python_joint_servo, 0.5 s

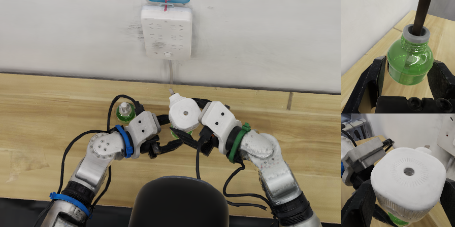R joints -32 -27 20 -17 22 37 36, 291 19 215, 37 86 -34, 92 -40 -1, 61. L joints -21 23 -15 13 -11 0 -46, 286 24 129, 44 -84 -32, -88 -47 3, 43. Camera 15 7 1175, 28 4 -96, 14 -99 0
right.servo_j([-0.552, -0.463, 0.341, -0.304, 0.382, 0.650, 0.621])
right.gripper.move(0.061)
left.servo_j([-0.362, 0.407, -0.263, 0.219, -0.197, 0.007, -0.797])
left.gripper.move(0.043)

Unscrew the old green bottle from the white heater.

right.servo_j([-0.047, -0.445, 0.270, -0.347, 0.239, 0.328, 0.421])
right.gripper.move(0.048)
left.servo_j([-0.089, 0.196, -0.286, 0.366, 0.010, -0.256, -0.356])
left.gripper.move(0.031)
